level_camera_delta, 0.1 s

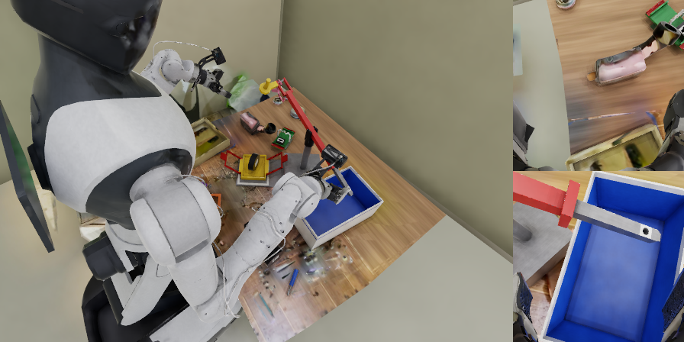R 240 705 461, 58 59 56, 69 1 -72, 120. L -124 685 931, 76 59 29, 35 1 -94, 120. Camera 919, 0 81 58, 100 0 0

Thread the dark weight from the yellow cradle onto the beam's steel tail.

R496501504499495499473 L506492492501504501460
